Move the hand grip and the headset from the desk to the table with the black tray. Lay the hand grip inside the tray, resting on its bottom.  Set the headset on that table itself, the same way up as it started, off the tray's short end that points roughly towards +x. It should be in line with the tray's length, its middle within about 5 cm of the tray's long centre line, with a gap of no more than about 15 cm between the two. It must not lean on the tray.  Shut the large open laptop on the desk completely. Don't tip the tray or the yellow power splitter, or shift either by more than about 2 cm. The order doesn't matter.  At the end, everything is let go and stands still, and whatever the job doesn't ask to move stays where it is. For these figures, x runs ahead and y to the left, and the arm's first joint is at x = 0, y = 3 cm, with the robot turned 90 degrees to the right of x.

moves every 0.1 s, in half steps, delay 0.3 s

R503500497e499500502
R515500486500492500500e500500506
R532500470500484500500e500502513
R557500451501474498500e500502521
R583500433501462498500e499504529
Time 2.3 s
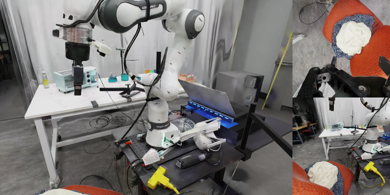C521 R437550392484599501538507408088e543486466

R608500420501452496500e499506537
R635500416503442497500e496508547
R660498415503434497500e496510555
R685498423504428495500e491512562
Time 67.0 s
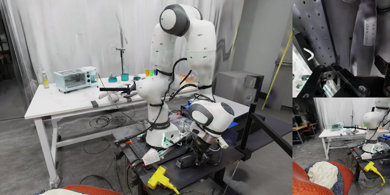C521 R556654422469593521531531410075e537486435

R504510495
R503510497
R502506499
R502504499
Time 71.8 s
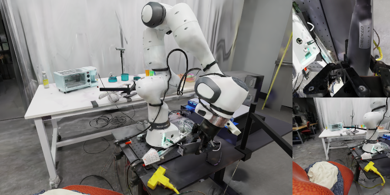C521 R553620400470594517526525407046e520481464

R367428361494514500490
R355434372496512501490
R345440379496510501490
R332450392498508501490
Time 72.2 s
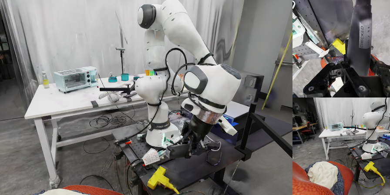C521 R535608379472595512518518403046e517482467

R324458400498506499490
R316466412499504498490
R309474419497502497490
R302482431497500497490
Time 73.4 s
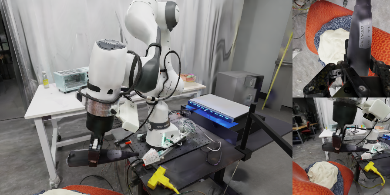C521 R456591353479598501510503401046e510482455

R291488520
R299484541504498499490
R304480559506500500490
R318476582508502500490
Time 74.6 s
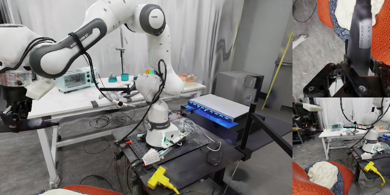C521 R383581384480598503507505400046e497485440

R483504493505498497490
R483502493505498497490
R485502493505498497490
R485500495
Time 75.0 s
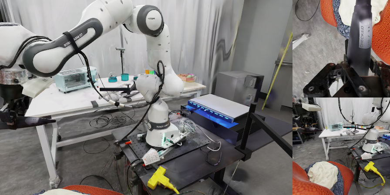C521 R379580386480598505507506400046e495486438

R486500498
R490500499
R495500503
hold
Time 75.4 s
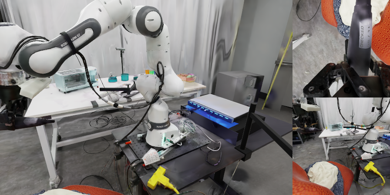C521 R378580385481598507508508401046e494487436

R503498503
R504498501
R506498502
R506498500
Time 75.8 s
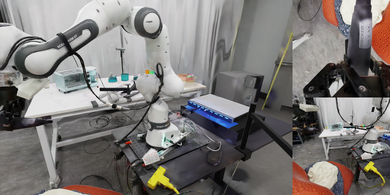C521 R377581386481598508508509401046e493488434

R506498500
R506498500
R506498500
R506498500
R506498500
R506500500
R506500500
R506502500
R504502499
hold
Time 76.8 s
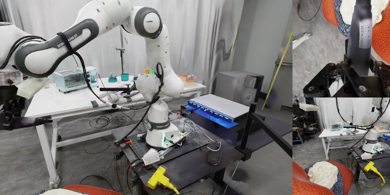C521 R377580386481598507508509401046e493488435

hold
hold
hold
hold
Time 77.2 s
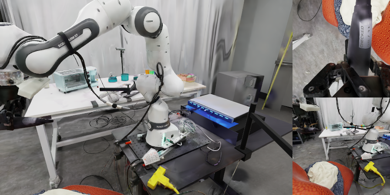C521 R377580386482598507508508401046e494488435

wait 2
R490496520502494501490
R480492538504490501490
R461482578510478501490
R442474614515470500490
R427464651520460502490
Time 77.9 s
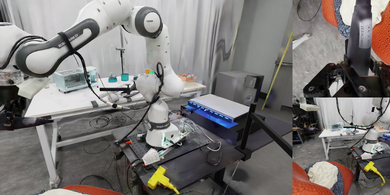C521 R377580386482598507510509401046e494487436

R416456671523454501490
R415452681525452501490
R418454684525454501490
R432460686523460501490
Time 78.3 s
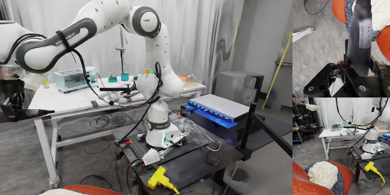C521 R369577404480597510526515405046e492487439

R442466689521464500490
R452470690516470501490
R458472692514474502490
R466476694511478504490
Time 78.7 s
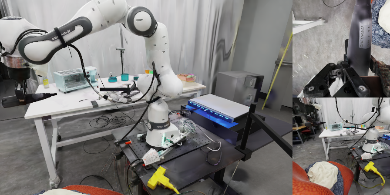C521 R361572428478596514543523413046e491487444

R470480694509482505490
R479486692506486506490
R484490690505488506490
R490494689503490505490
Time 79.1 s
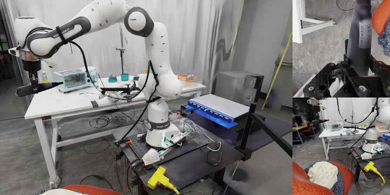C521 R357568462477596518554528420046e490486450

R494498691503492505490
R498502692503494505490
R501504695503496505490
R507508697505498504490
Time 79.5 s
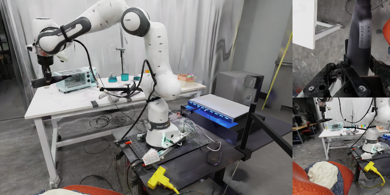C521 R358567491476596518557528423046e489486455

R512508698507498504490
R523508697510500503490
R531510698510500503490
R545514694510500503490
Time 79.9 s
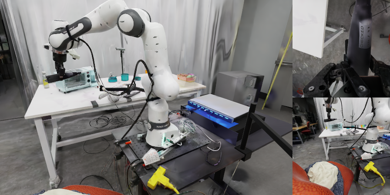C521 R364568518476596515558527423046e488487459

R555516690508498502490
R568520686508498502490
R578522681508498502490
R589526674508500502490
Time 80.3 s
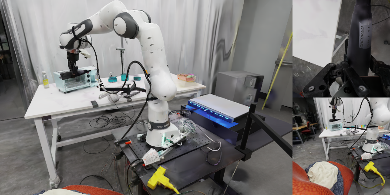C521 R374570545475596516557527423046e485488464

R595528667508500502490
R604530659508500502490
R612534654508498502490
R620538648508498502490
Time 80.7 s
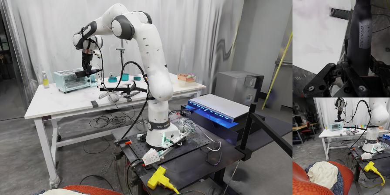C521 R390574568475596515557527423046e484490470

R628542642508498502490
R633544639508500502490
R636544636508500500490
R636544636506500500490
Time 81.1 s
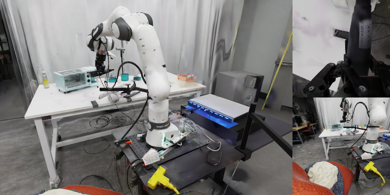C521 R408577586475595516558528423046e485491476

R636544638506500500490
R637544640
R636544642
R638546643
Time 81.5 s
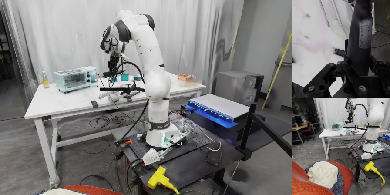C521 R433584605474595517557529423046e486493484

R638546645
R627546637
R615544629
R587538606
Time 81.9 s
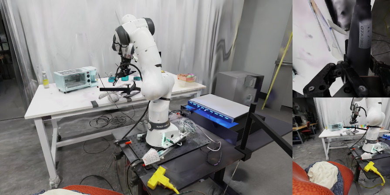C521 R453588620474595518557530423046e487497493

R561532588
R529524563
R507518544
R496514532
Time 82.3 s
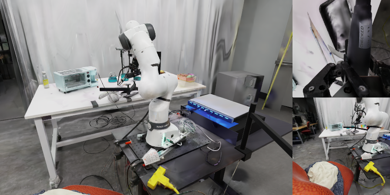C521 R472593634474595518556530423046e488504505

R494512525
R499510523
R504512522
R506512521
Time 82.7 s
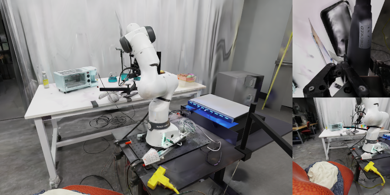C521 R474594638475595518558530424046e489508509

R505510516
R503506509
hold
R496496499
